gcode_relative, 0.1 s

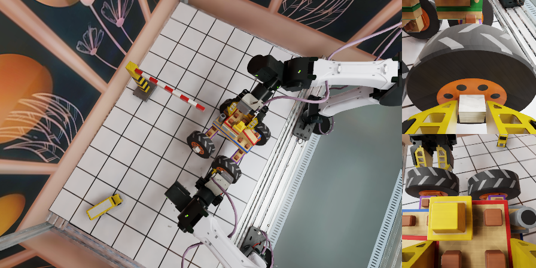R 270 -98 214, 22 83 -51, 97 -26 -1, 63. L 237 94 142, -22 -79 -57, -96 26 0, 20. Camera 302 123 924, 8 -16 -98, -89 -46 0

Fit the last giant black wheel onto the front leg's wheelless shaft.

T1 G91 G1 X-0.5 Y0.5 Z0.0 A0.1 B0.0 C0.1 S50.5
T2 G91 G1 X-2.4 Y-3.3 Z0.3 A-0.4 B0.4 C-0.4 S6.6
